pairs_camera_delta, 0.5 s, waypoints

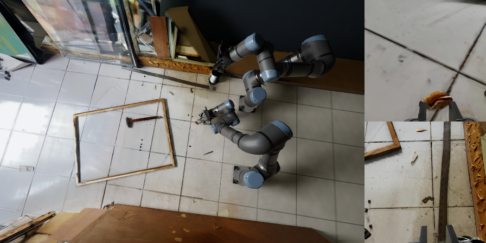R 214 -350 1038, -44 10 89, 16 -97 19, 22. L 148 0 1373, -66 41 62, -40 -90 17, 26. Camera 1368, 0 -20 -98

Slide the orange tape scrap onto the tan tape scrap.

R: position x=+0 y=-1 z=+0 rotation rx=+0.0 ry=-0.1 rz=+0.1 | L: position x=-1 y=+1 z=+2 rotation rx=-0.1 ry=+0.2 rz=-0.1 grip=-7
